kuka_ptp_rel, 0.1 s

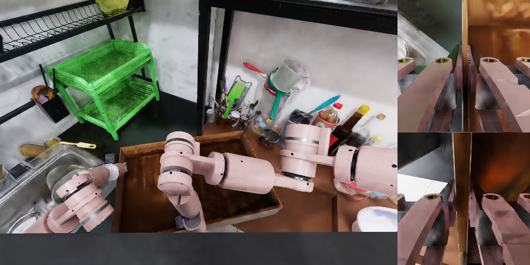R joints -30 123 33 -61 37 115 -14, 199 -20 116, 3 -17 -98, 98 20 0, 10. L joints -83 -102 156 -128 54 114 -61, 410 289 115, 60 13 -79, 20 -98 -1, 5. Torso joints 135. Base. Camera 61 4 711, 66 -2 -75, -1 -100 2

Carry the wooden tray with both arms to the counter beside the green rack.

R: GRIP(0.0)
L: GRIP(0.0)
SET_base({forward 0.6, left 3.7, turn_left 0.54})
